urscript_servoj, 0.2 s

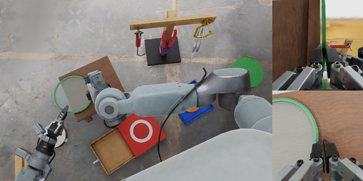R joints -31 75 -46 92 92 -13 70, 434 76 183, 49 12 -86, 4 -99 -12, 3. L joints 50 -45 42 -51 -123 15 69, 402 207 174, 67 -74 -1, 1 -1 100, 5. Camera 123 30 1200, 22 -10 -97, -40 -92 0
servoj([-0.5332, 1.3057, -0.7970, 1.6132, 1.6137, -0.2259, 1.2181]) # right
rq_move(247) # right
servoj([0.8736, -0.7859, 0.7296, -0.8883, -2.1485, 0.2644, 1.1959]) # left
rq_move(242) # left

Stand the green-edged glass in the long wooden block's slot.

servoj([-0.5204, 1.2502, -0.7674, 1.7139, 1.6494, -0.2486, 1.2679]) # right
rq_move(246) # right
servoj([0.8844, -0.7344, 0.7203, -0.9745, -2.1655, 0.2501, 1.1704]) # left
rq_move(255) # left
